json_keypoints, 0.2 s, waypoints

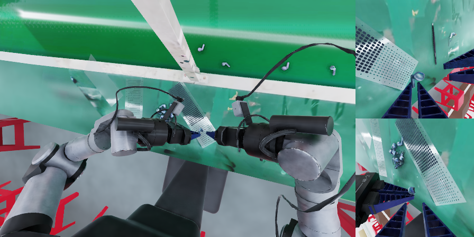R 298 -72 124, -7 71 -70, 10 -70 -71, 27. L 277 -24 89, 10 -67 -73, -9 -74 67, 11. Camera 365 -74 686, -8 23 -97, 21 -95 -24
{"right": {"points": [305.8, -156.6, 208.1, 295.2, -55.5, 140.1, 300.0, -88.0, 107.1]}, "left": {"points": [265.1, 56.6, 177.3, 275.2, -35.5, 99.4, 278.1, -12.7, 78.9]}}

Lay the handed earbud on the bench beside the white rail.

{"right": {"points": [306.2, -156.3, 206.9, 294.8, -54.7, 139.9, 299.0, -86.5, 106.9]}, "left": {"points": [264.6, 54.2, 173.0, 275.9, -36.6, 94.7, 277.9, -22.2, 80.9]}}
